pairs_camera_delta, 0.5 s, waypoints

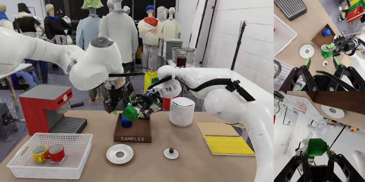R -22 107 850, -58 43 -69, 75 61 -25, 63. L -65 72 778, 12 64 76, 65 -62 43, 82. Camera 624, 1 -92 -40

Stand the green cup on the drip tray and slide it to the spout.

R: position x=-1 y=-3 z=-9 rotation rx=-1.2 ry=-4.2 rz=+2.3 grip=-40 | L: position x=+15 y=-8 z=+2 rotation rx=+1.5 ry=+0.6 rz=+0.2
